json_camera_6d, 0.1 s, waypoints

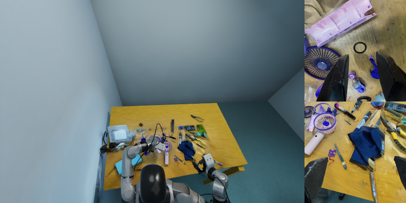R 294 368 768, -31 -16 94, 93 -26 26, 82. L 3 374 945, 0 66 75, -21 74 -64, 30. Camera 990, -1 -65 -76
{"right": {"position": [0.294, 0.368, 0.768], "rotation": [-0.199, -0.952, -0.232, 0.929, -0.259, 0.263], "gripper": 0.082}, "left": {"position": [0.003, 0.374, 0.945], "rotation": [0.978, 0.158, -0.136, -0.209, 0.736, -0.644], "gripper": 0.030}}

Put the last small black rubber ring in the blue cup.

{"right": {"position": [0.294, 0.368, 0.768], "rotation": [-0.199, -0.952, -0.232, 0.929, -0.259, 0.263], "gripper": 0.082}, "left": {"position": [0.004, 0.379, 0.950], "rotation": [0.977, 0.160, -0.139, -0.212, 0.736, -0.643], "gripper": 0.031}}
